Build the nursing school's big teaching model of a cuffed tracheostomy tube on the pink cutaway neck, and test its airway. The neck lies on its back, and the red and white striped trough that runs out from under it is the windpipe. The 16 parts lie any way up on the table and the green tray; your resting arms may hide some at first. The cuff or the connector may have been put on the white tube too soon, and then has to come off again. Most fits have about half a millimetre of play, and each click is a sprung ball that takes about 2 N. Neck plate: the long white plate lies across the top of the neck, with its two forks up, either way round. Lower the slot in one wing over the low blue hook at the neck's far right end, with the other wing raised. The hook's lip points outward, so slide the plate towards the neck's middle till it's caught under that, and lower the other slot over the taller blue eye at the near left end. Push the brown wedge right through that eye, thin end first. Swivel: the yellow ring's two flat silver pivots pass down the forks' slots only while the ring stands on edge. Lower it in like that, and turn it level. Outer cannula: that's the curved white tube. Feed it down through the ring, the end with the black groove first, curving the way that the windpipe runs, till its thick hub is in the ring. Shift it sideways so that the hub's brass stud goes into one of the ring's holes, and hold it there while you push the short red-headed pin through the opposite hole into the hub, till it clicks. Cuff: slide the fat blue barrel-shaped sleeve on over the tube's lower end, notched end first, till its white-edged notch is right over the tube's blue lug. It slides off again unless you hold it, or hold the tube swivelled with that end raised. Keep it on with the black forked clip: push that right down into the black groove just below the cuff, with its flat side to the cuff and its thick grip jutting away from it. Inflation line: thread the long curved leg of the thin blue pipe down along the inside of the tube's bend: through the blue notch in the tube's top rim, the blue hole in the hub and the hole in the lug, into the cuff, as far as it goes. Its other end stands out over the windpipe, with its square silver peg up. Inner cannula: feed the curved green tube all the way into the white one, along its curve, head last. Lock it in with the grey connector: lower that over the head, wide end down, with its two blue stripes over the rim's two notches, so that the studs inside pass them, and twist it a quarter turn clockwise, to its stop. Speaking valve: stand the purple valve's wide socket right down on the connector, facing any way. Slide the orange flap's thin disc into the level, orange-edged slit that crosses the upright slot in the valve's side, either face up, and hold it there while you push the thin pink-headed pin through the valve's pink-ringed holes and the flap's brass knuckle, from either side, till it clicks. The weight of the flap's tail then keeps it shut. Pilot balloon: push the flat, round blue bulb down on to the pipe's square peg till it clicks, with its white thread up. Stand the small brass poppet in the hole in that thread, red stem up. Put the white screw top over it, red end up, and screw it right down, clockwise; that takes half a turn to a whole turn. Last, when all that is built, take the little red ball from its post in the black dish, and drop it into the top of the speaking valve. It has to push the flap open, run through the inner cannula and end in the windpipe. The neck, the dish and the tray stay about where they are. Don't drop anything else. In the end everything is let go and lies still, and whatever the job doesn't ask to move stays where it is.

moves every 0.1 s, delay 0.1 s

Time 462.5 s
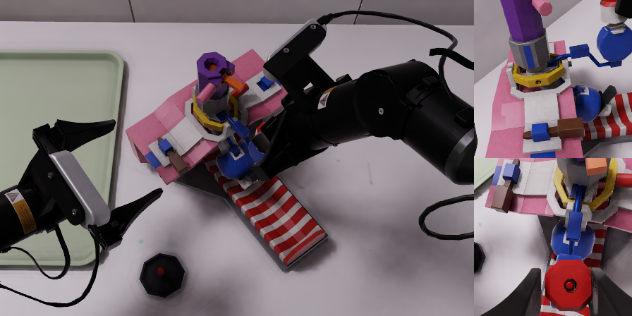C565 R507668335453583528566512574028 L463670327575527560559513420098

R503501501498526498490
R503502501498526498490
R504502501497525498490
R504502502497526498490
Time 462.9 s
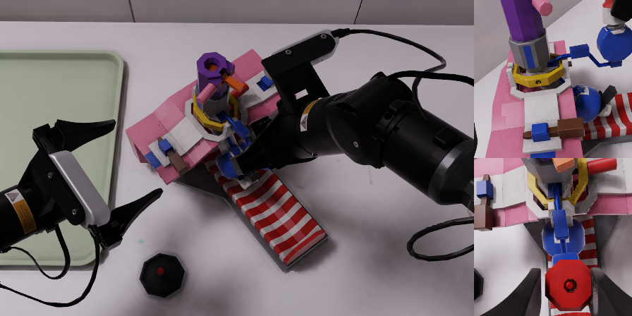C565 R506668333464585537584513552028 L463670327575527560559513420098

R504502502497526497490
R504501502497526497490
R505502502497526497490
R505502502497526497490
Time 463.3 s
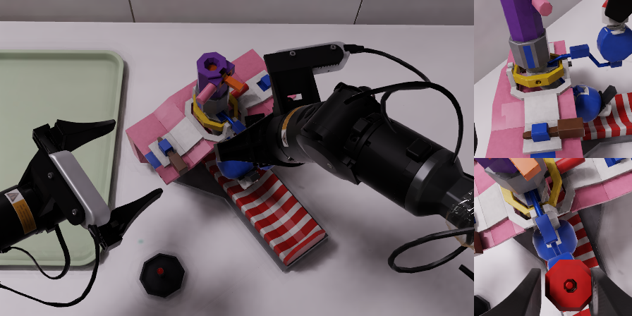C565 R505668333476587543596513526028 L463670327575527560559513420098

R505502502497526496490
R505502502497526496490
R505501502497527496490
R505501502497527497490
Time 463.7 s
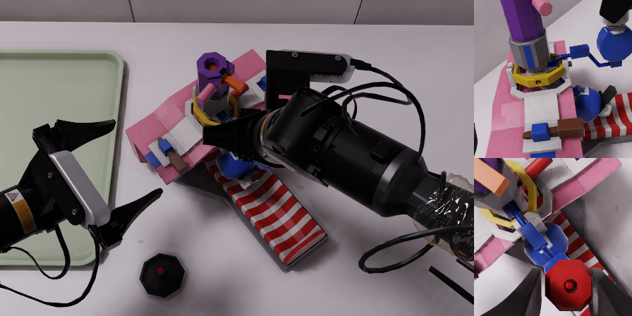C565 R504668333490589545599512499028 L463670327575527560559513420098

R505501502497527497490
R505501502498518497490
R505501501499510497490
R505501501500504497490
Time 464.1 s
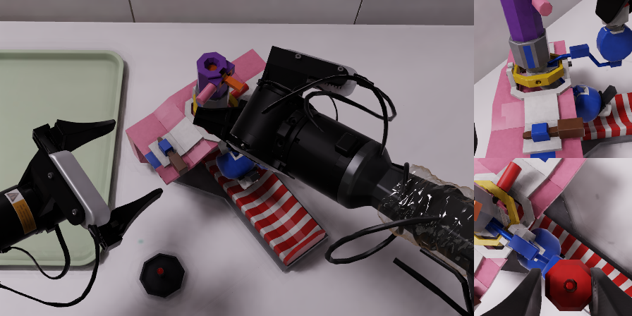C565 R503668333502590543596510474028 L463670327575527560559513420098

R504501501500502498490
R504501502
R504501502
R503501501
R503501501
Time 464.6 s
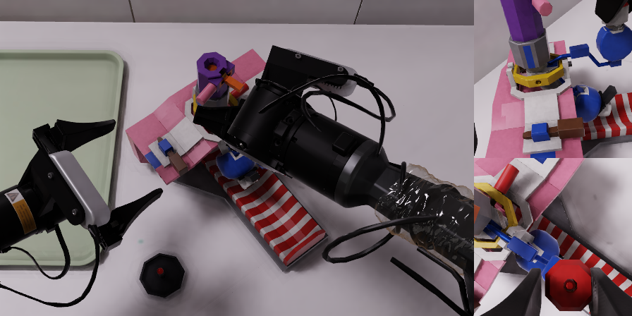C565 R503668333503590543596510473028 L463670327575527560559513420098

R502501500
hold
hold
R501500500500500500519
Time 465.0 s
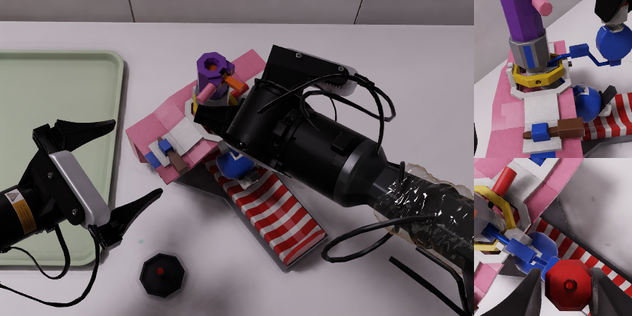C565 R504668333504590543596509473028 L463670327575527560559513420098

R500500500500500500519
R500499502503482501511
R500497503507464502500
R496495504510450503500
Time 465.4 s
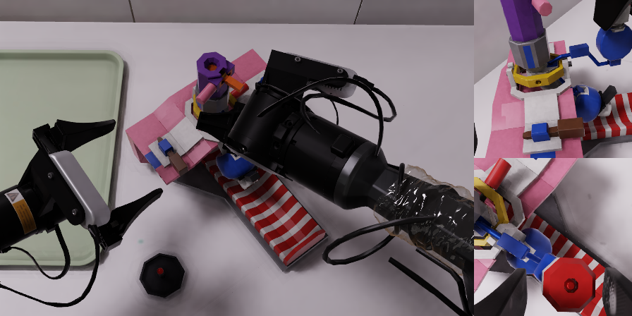C565 R505670332502590543598506481045 L463670327575527560559513420098

R493491506512445505500
R491490506512444507500
R491489505513444508500
R491490504512449508500
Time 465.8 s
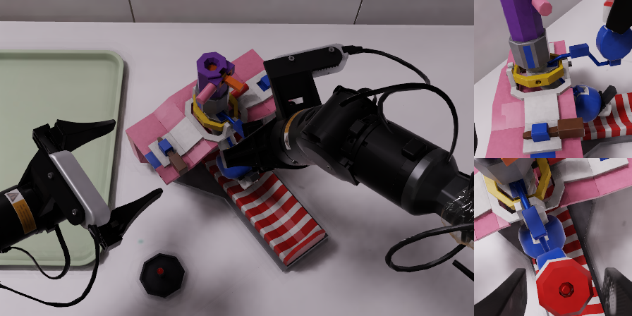C565 R507671334473587541591509540045 L463670327575527560559513420098

R492489504511462507500
R493489504511460508500
R494489504512456509500
R494491501512448510500
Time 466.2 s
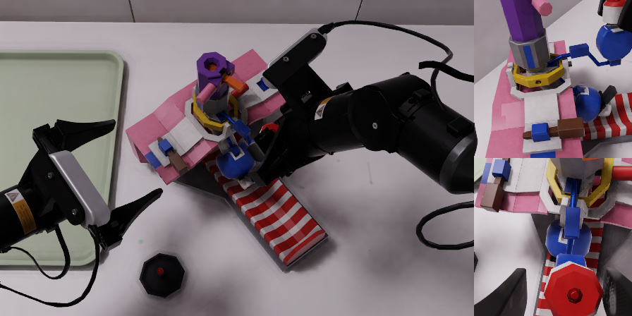C565 R507671335450582528561511578045 L463670327575527560559513420098

R494491501509462508500
R494490501507480506500
R496490502504494504500
R497490504503499503500
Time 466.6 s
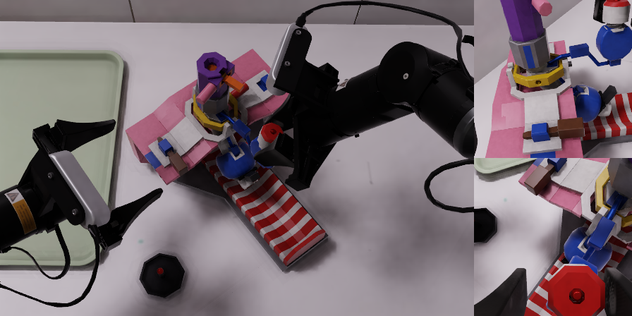C565 R507671336438578510527509596045 L463670327575527560559513420098

R498491505503500503500
R498491505503500503500
R498493504
R499495504
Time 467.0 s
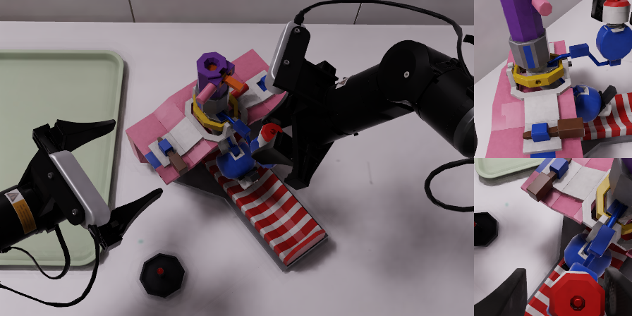C565 R506670336436576510525508596045 L463670327575527560559513420098

R500496502
R500498501
hold
R500498501
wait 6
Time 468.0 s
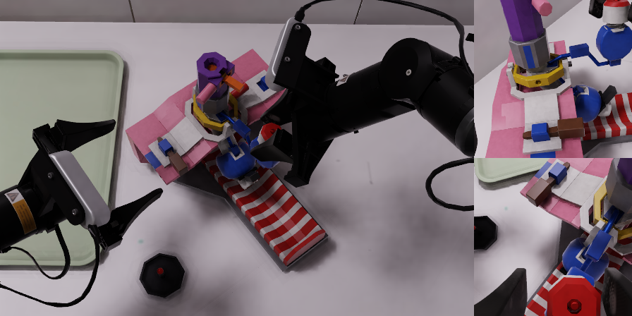C565 R506670337435575511525507596045 L463670327575527560559513420098

R501500501501502504500
R502499501502503509500
R503500501503504512500
R503502500503504513500
R502503499502503508472
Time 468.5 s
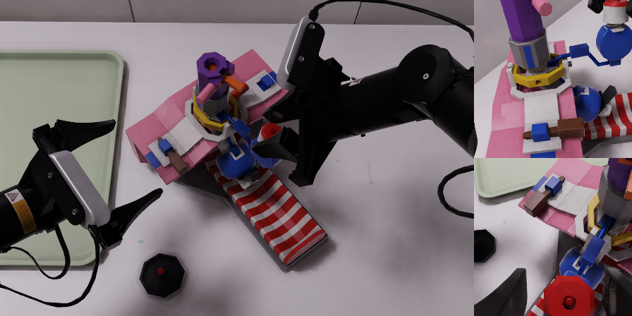C565 R507669337429568515528507596045 L463670327575527560559513420098

R501503499501502504472
R501504498500501501486
R501504498499500500491
R501504498499500499491
